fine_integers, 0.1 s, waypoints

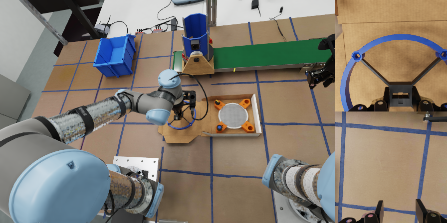R 417 -416 178, 0 0 -100, 12 -99 0, 47. L 344 148 63, 0 0 -100, -100 -3 0, 32. Camera -2 2 859, 40 24 -89, 9 -97 -22
41708,-41623,17786,-31346,-1915,-67,4654,34449,14804,6283,22520,-21885,-47,3233

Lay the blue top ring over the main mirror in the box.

41743,-41653,17853,-31351,-1863,-31,4659,34459,14622,8865,22515,-21897,-58,28
